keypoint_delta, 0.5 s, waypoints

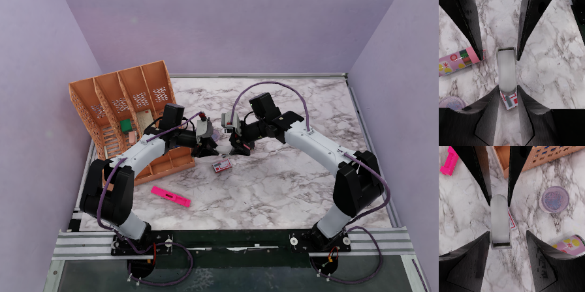R 54 809 444, -79 62 1, 0 -2 100, 49. L 3 818 434, 95 31 -3, -2 -2 -100, 22. Camera 961, 1 88 48, 100 -2 0

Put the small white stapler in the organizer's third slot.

R540474495501503505504506496 L501498502501499521500498477
